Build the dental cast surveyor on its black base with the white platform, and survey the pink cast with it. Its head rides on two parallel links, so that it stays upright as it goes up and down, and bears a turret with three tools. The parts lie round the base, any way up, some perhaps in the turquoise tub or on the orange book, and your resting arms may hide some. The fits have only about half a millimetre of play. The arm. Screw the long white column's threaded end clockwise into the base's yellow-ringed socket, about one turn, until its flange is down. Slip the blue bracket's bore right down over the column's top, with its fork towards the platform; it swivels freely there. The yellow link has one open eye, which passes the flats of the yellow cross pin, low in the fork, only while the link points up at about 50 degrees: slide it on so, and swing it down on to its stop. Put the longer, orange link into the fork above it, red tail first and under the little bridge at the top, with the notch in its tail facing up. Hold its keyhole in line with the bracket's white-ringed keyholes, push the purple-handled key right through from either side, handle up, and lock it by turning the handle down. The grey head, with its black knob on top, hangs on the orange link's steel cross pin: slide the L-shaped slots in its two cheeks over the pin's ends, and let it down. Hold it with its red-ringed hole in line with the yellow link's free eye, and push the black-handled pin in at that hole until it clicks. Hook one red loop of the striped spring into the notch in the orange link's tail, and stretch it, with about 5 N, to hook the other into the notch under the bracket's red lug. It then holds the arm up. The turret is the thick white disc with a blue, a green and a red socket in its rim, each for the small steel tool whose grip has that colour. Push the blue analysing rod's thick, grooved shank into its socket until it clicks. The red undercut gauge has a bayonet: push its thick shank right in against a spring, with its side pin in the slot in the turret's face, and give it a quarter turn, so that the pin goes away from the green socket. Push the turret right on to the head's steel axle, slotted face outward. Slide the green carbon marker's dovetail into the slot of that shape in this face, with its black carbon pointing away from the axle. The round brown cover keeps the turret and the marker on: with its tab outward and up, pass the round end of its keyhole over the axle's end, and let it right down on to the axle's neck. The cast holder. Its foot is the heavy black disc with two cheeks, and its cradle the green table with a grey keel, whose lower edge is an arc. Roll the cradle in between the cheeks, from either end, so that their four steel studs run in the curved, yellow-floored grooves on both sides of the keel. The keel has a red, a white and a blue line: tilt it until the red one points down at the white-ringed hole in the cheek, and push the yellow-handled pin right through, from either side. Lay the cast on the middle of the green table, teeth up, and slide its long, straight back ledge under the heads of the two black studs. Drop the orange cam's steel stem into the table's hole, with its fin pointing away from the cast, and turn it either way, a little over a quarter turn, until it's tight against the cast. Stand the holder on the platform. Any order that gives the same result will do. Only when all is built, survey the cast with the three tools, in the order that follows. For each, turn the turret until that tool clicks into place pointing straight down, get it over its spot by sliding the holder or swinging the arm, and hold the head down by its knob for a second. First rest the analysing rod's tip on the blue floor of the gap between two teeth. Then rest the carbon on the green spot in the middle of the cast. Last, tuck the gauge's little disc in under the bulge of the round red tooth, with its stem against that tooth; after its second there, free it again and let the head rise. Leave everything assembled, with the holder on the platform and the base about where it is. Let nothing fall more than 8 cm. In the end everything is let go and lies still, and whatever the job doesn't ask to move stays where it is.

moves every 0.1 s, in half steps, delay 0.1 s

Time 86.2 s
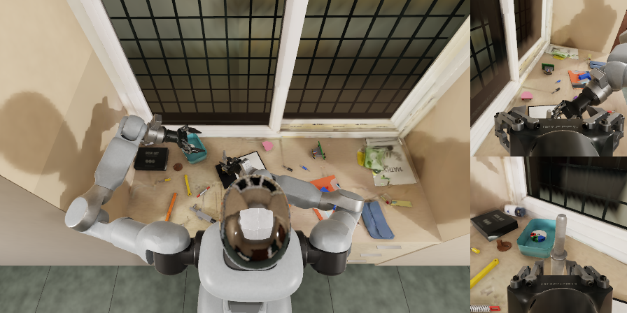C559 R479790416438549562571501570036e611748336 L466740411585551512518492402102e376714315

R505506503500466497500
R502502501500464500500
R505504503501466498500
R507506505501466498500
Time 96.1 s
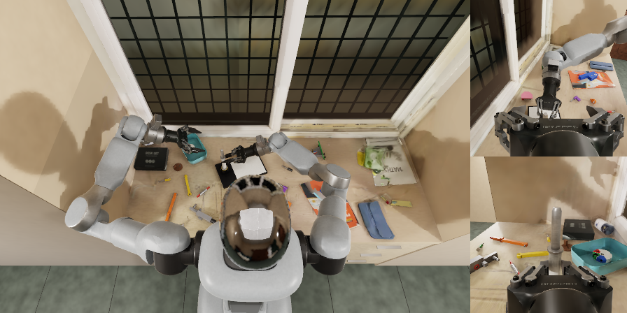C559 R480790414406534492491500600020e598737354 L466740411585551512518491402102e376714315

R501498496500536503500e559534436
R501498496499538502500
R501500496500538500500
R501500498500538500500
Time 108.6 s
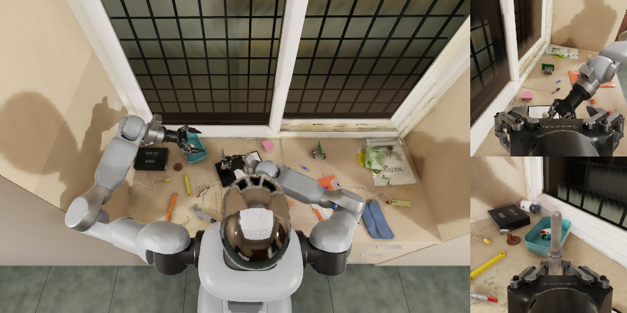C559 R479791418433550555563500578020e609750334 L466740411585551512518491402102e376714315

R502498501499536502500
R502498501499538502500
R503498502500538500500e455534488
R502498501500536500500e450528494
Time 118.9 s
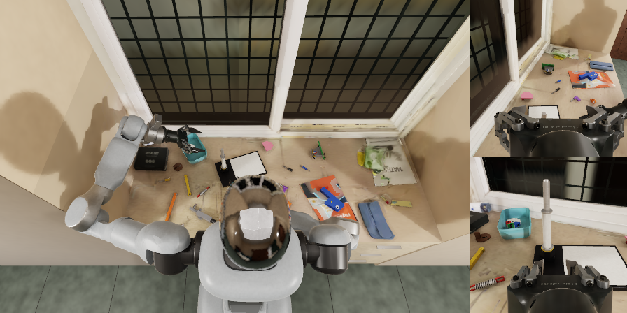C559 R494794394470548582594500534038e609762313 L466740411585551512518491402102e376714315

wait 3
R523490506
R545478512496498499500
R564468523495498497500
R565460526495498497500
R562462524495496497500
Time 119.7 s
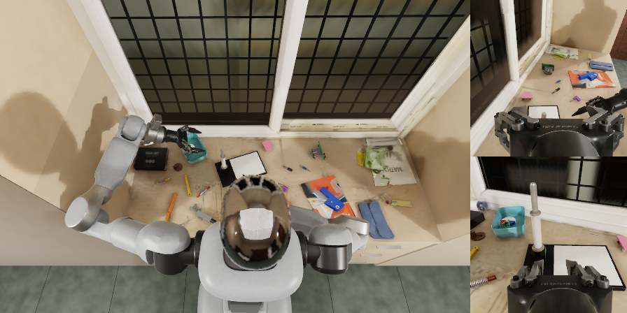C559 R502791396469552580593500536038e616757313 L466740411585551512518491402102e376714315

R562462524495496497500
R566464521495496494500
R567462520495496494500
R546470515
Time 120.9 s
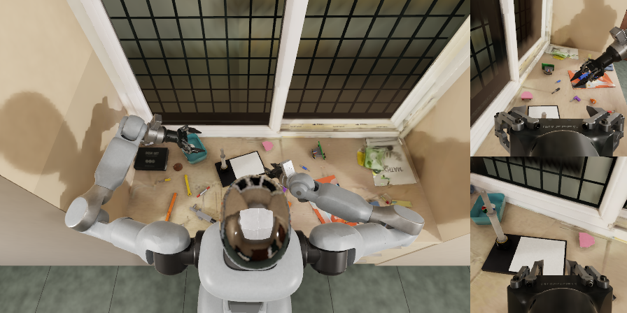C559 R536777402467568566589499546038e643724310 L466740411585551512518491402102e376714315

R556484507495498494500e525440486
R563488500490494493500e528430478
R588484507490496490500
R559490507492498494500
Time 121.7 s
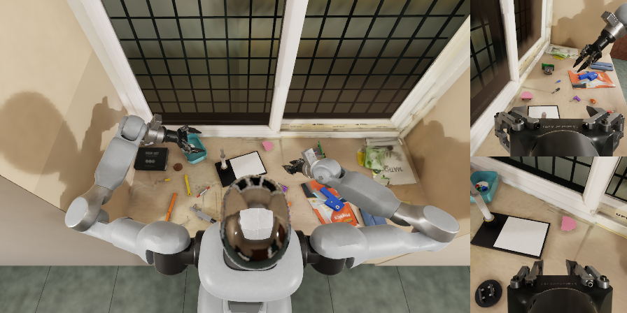C559 R558774401468579553585499553038e651702301 L466740411585551512518491402102e376714315

R562494499493498493500
R570502490490496493500
R586502492489496492500
R563498497492498494500
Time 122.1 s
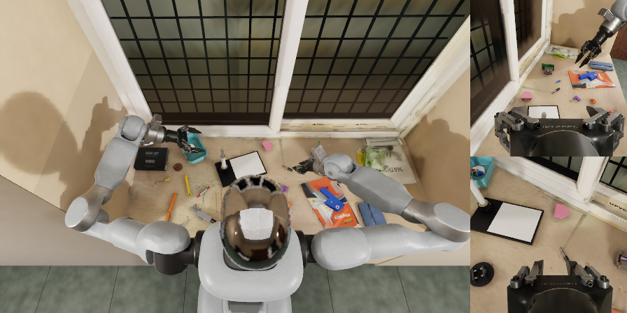C559 R570775399470583546583499556038e652689298 L466740411585551512518491402102e376714315

R564502496493498493500
R570508488491496491500
R576510485489496492500
R553504493493498495500
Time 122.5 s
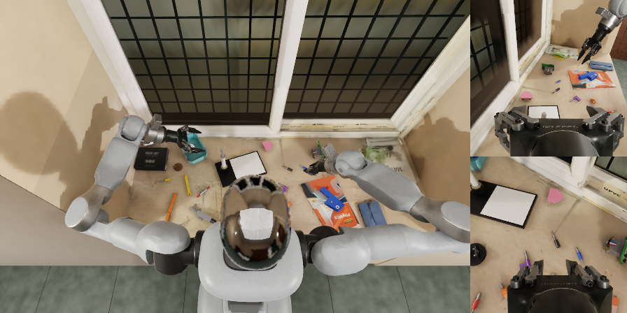C559 R582776396472588539581499559038e651680296 L466740411585551512518491402102e376714315

R553512491495498494500
R558520480490496493500e496476495
R569524478487496494500e496470499
R550514488493498495500
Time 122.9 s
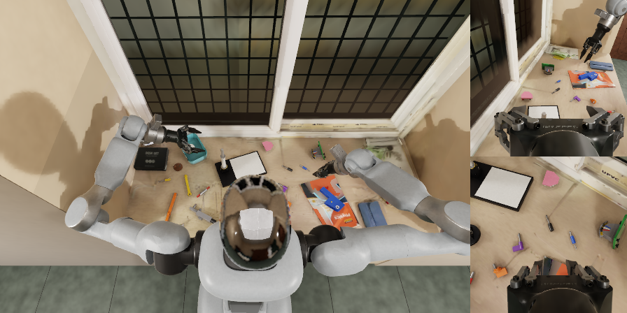C559 R591779393474591533579500561038e651676294 L466740411585551512518491402102e376714315

R546520486493498495500
R550530477492496494500e489458516
R563536473490496493500e484446526
R547522482492498494500
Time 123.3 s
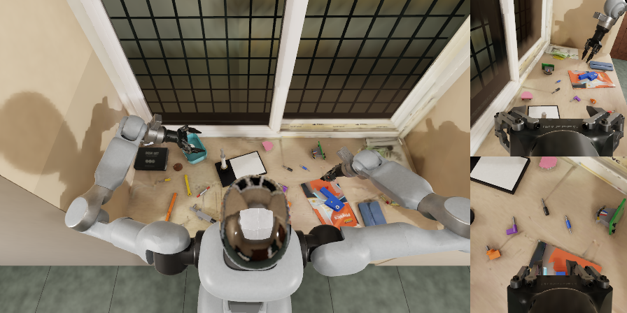C559 R602785388476593527577501564038e650670296 L466740411585551512518491402102e376714315

R541530480493498495500
R540544474493496495500e491482523
R548554466492498494500e491484528
R536534476493498495500
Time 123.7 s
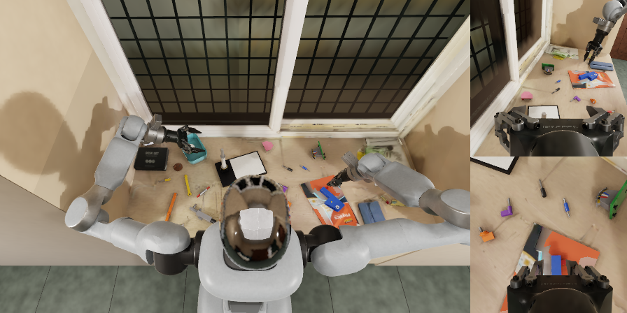C559 R610792384479595522575502566038e648666299 L466740411585551512518491402102e376714315

R523542482
R516548487498500499500
R514552483497500498500
R510540490
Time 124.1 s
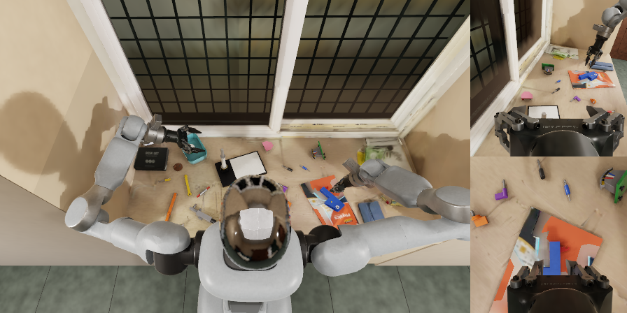C559 R615801380480596519574502567038e648668302 L466740411585551512518491402102e376714315

R505534496
R503528500
R502522501
R500518503
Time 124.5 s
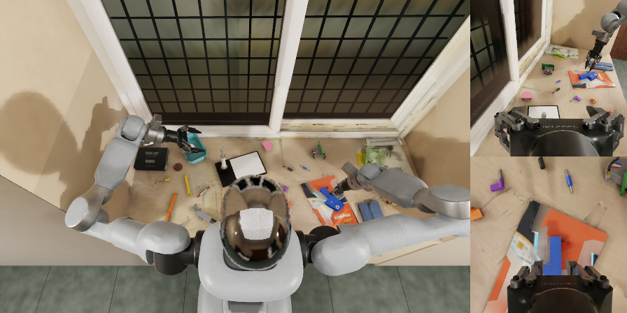C559 R615807379481596518574502567038e648670305 L466740411585551512518491402102e376714315

R500516503
R502514504
R502512504
R502512504
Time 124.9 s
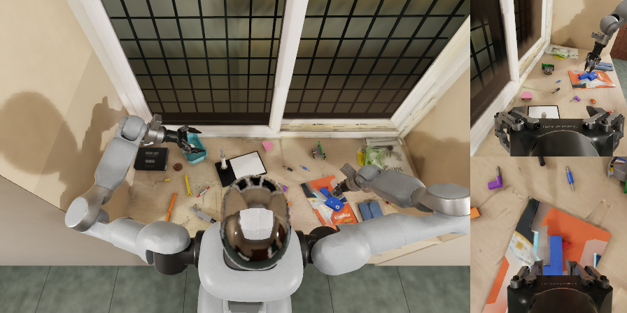C559 R615811379480596518574502567038e648672307 L466740411585551512518491402102e376714315

R500510503
R500506503
R502500504
R502498504
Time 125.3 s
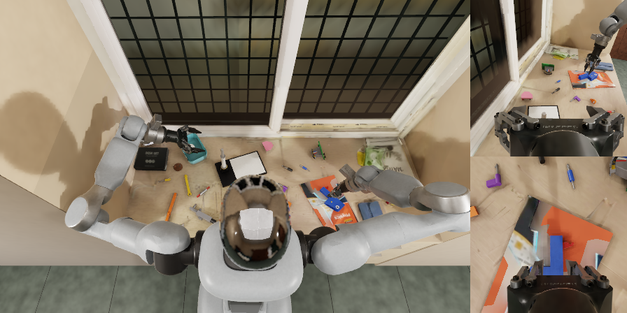C559 R615813379480596518574503567038e648673309 L466740411585551512518491402102e376714315

R502498504
R502498504
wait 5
R499508502
R499516504
R500520503502500501500
R500520503
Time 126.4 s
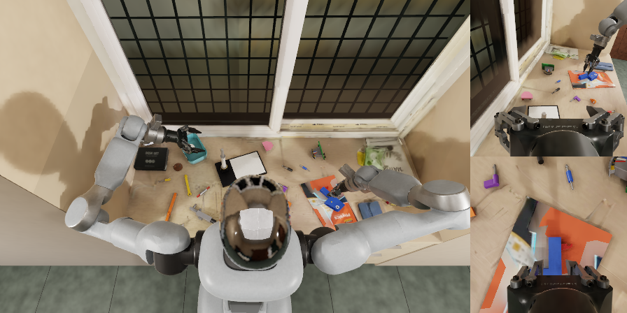C559 R615814380480596519574502567038e648673310 L466740411585551512518491402102e376714315

R500522500
R500520500
R501514498
R501512498
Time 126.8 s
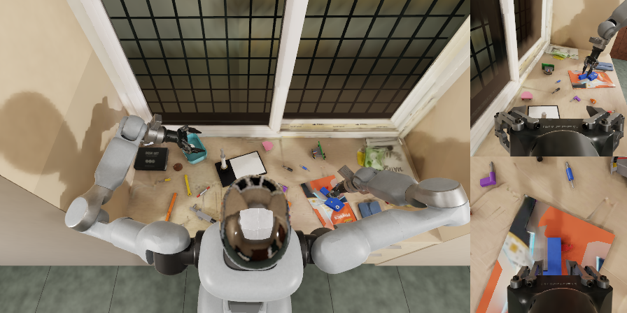C559 R614817381480596520574502567038e647675313 L466740411585551512518491402102e376714315

R498514499
R497514500
R500510500
R500508500
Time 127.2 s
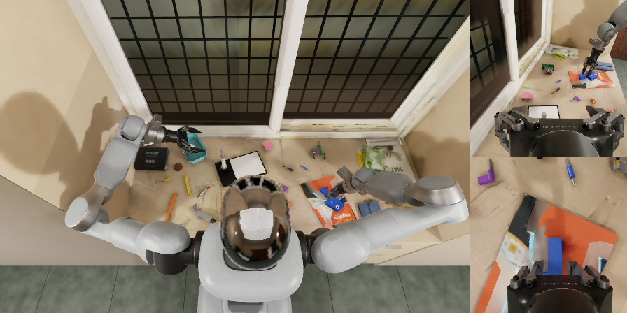C559 R614820381480596520574502567038e647676315 L466740411585551512518491402102e376714315

R500508500
R501506498
hold
hold
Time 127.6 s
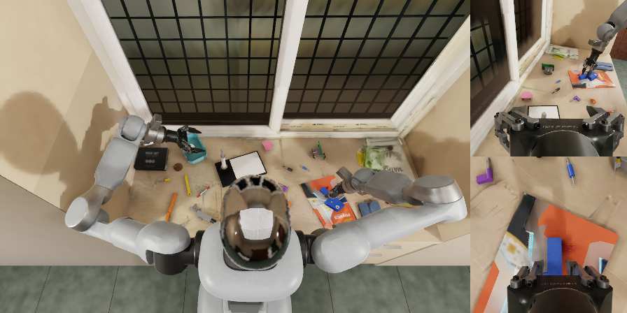C559 R614821381480596520574502567038e646676316 L466740411585551512518491402102e376714315

hold
hold
R498502499500500500462
R500502500500500500462
R500500500500500500474
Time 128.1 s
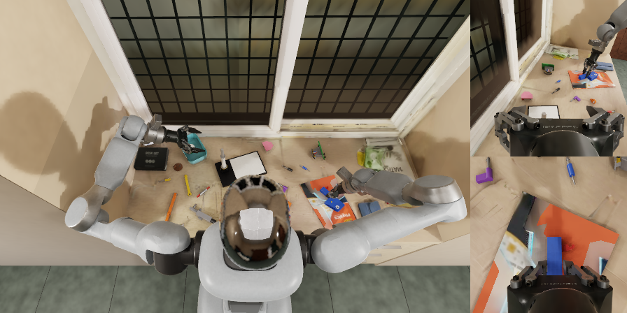C559 R614821381480596520574502567025e646676316 L466740411585551512518491402102e376714315

R500500500500500500478
R500500500500500500477
R500500500500500500477
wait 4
R500470500 L517516497508498506487
R500442500 L533532491514496512487
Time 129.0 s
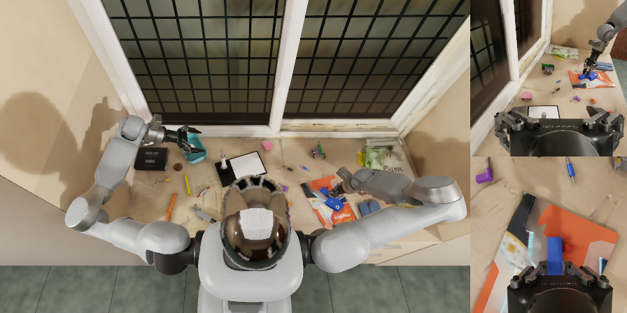C559 R614821381480596520574502567024e646676316 L466740411585551512518491402102e376714315

R487426505504492498490 L534534482519498518478
R478426507506484495490 L527528482524498522485
R477446506505486496490 L519516487519500515490
R471458507507480493490e500484478 L520514485520500517484
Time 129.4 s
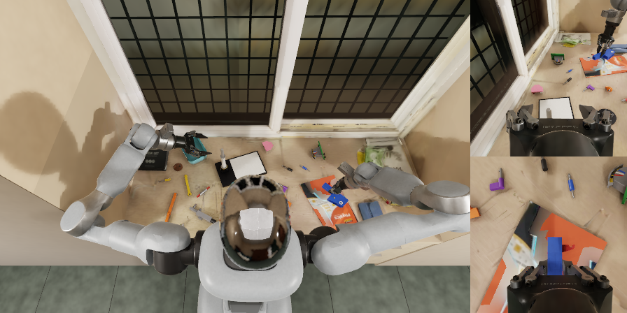C559 R614809381482596520570498571024e648671308 L471746411578559522523507403080e374713311

R467462506511472488490e496480488 L513518492526496523486
R454462510514468488490 L519518484529500525478
R457468509513466485490 L520516485530502523484
R455472508513464485490 L520516485531502522477
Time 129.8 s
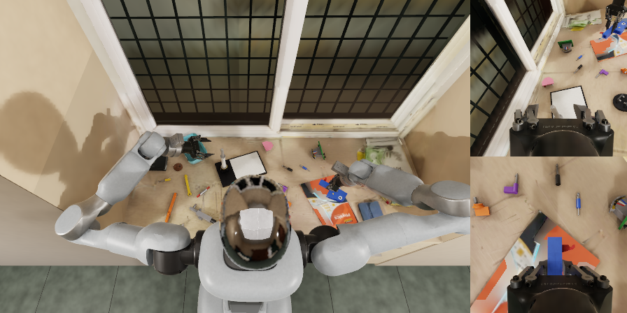C559 R608801383487596525554486583024e647666306 L474750410567565537521530407058e372710306

R458476507513466485490 L520516485531502522484
R458478507512466486490 L520516485530504521490
R457480506510466485490 L519514484530506521500
R458480507511466484490 L516512487530508521500
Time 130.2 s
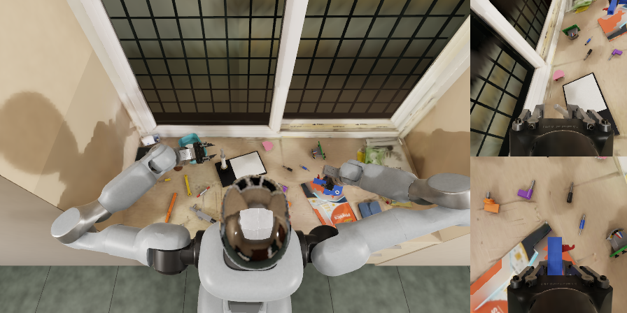C559 R601797384490595531533474591024e644661309 L477752409558565550515551415039e371708303

R455482508513466485490e487484518 L518512488531508519500
R458484507513466485490e487488518 L517510490531508519500
R458486507512466486490 L519512487529510518500
R458486507511466484490 L519508491530512516500
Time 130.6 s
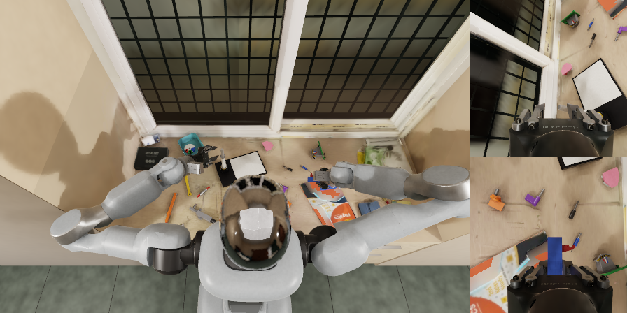C559 R594793386493592538507462592024e641657314 L479753408551560562502571430039e371707302

R455486508511466484490 L520510489529514518500
R454486507511466484490 L517510490529514518500
R458486507513466485490 L519508491529516515500
R458486507513466485490 L520510492529518515500
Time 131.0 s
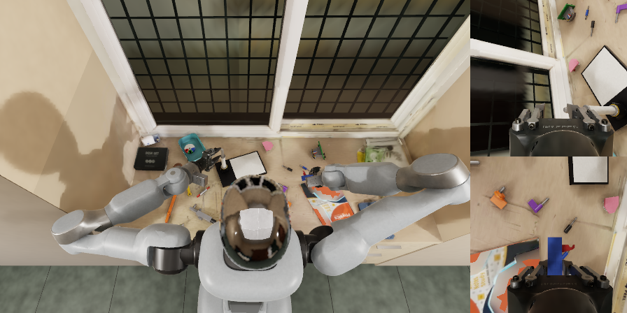C559 R586791388494589546476454586024e635652321 L483754407550549571485586451039e371708301

R458488507511466484490 L518508495529518515500
R455488508511466484490 L517510497527520514500
R455488508511466484490 L517510497526520516500
R455490508511466484490 L514510500526520516500
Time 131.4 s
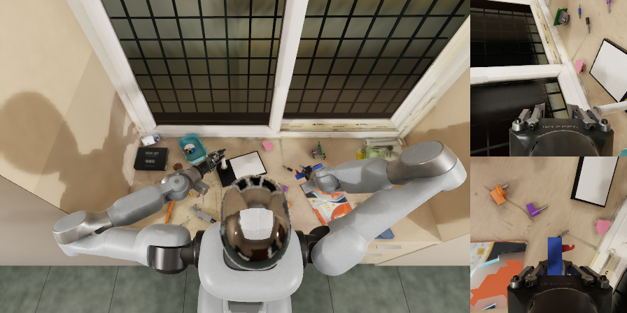C559 R579788391492585552451451572024e628647329 L487754406555539573469592474039e371709300

R457488509511466484490 L517506500526522516500
R457488509513466485490 L514508500524522514500
R456488511513466485490 L516506501522524513500
R455490508511466484490 L516506501521526515500
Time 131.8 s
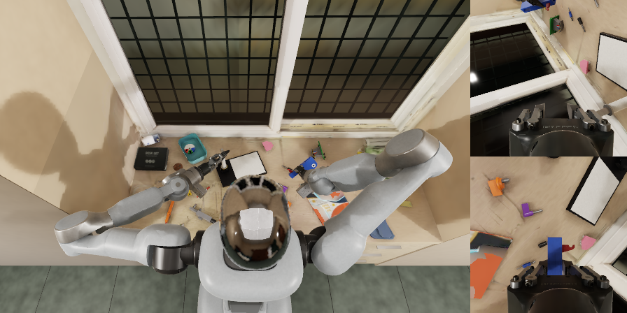C559 R571786393488581558430452553024e619644336 L491755406564532570457590498039e371710301

R454488510511466484490 L515502506521526515500
R454488510511466484490 L518502505521526515500
R453488511513466485490 L517502507521526515500
R450488512513466485490 L518502505519528515500
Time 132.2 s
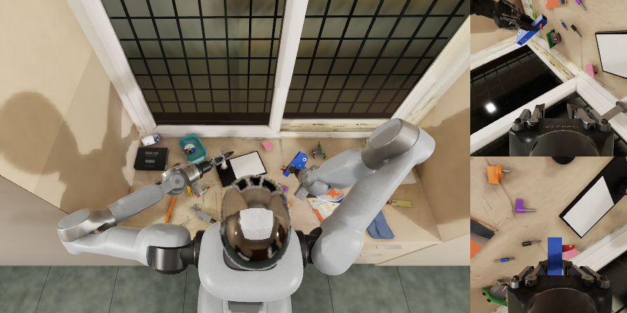C559 R563784396483577561414457529024e609640343 L496755405574529561449583522039e372712303

R450488512513468485490 L519500508519528515500
R449486513513466485490 L520498509517528517500e514528522
R449486513511466484490 L520500509515528518500e515530528
R449484518514468483490e464494514 L521494512513530516500
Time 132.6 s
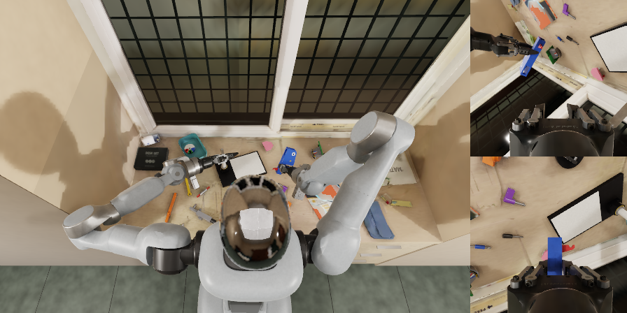C559 R554781399476574563406466504024e597638348 L501755405582531548447573544039e374716307

R445482520514466483490e476498510 L522494513513530516500
R439482521513468485490 L524494514513528516500
R435478523513470485490 L526496511509528519500
R457482516509480491490e499500502 L518498510506518512500
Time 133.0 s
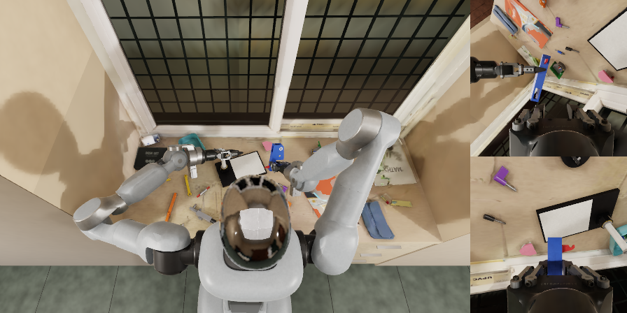C559 R545779402470572563405476481024e590636350 L506754406587537534450563560039e378720315

R461482517506488495490e527506497 L521494512506518512500
R455478520507492497490 L530504506506526519500
R459482513504492498490 L544492514507530522500e540476589
R487492505e534514497 L546496518504528522500e544456597
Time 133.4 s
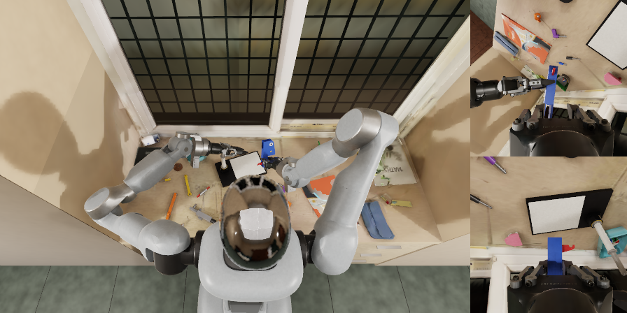C559 R535775406466570563407483468024e589636351 L513754407586547518456553573039e384721328

R502496504e556522497 L551504518505522518500
R500498503 L547512516501514513500
L542514510499510509500e534468553
Re536518498 L528508509501506506500
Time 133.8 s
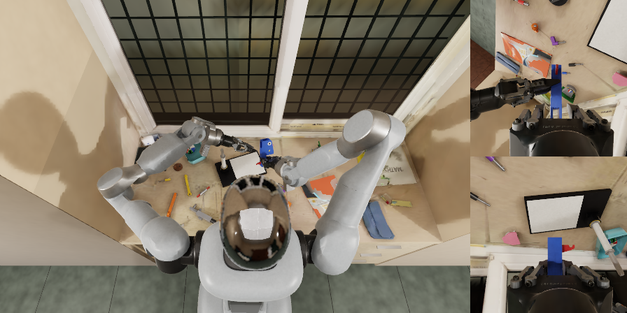C559 R534774406466570563407484468024e594638350 L522755409582556508461547579039e392715342

R500498503e544522497 L521512505
R500496503 L518516503e510478517
R500496503 L518516503e507468517
L510512502
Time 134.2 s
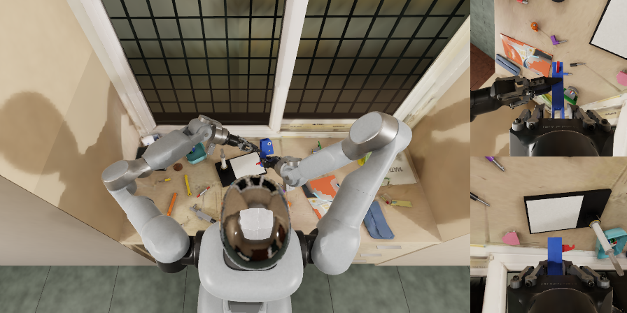C559 R534774406466570563407484467024e599641350 L528757410582557506462546580039e396711348

Re528518498 L509510501
Re537522496 L510508502
L512510501e507468515
L510510500e506458516
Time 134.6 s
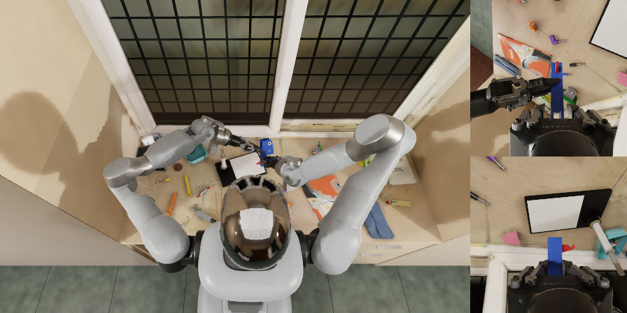C559 R534774406466570563407484467024e603643349 L530758410581558506462545581039e397709350

L505508503
Re518514498 L503506502
Re518514498
hold
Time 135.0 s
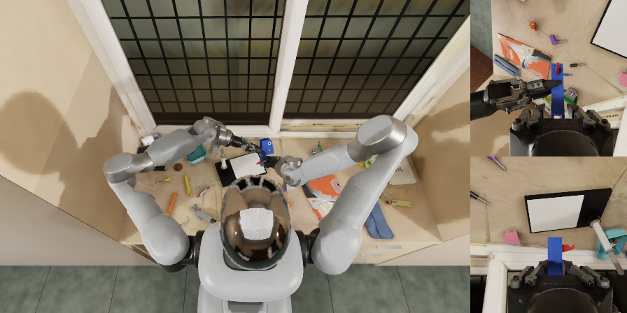C559 R534774406466570563407484467024e605644349 L532760410581558506462546581039e398704352

hold
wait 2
L504504501
L510508502
L513512502
